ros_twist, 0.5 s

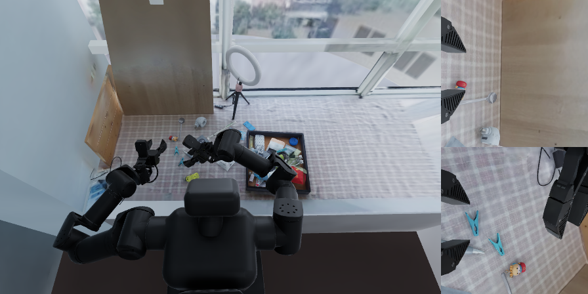R 437 131 97, 23 56 -79, 93 -37 1, 52. L 505 289 152, 87 -1 -50, -1 -100 1, 53. Camera -135 -24 1211, 50 -1 -87, -2 -100 0

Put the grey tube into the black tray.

right_twist: {linear: {x: 0.085, y: -0.016, z: -0.049}, angular: {x: 0.07, y: -0.04, z: -0.41}}
right_gripper: {position: 0.042}
left_twist: {linear: {x: 0.000, y: 0.000, z: 0.000}, angular: {x: 0.00, y: 0.00, z: 0.00}}
left_gripper: {position: 0.054}
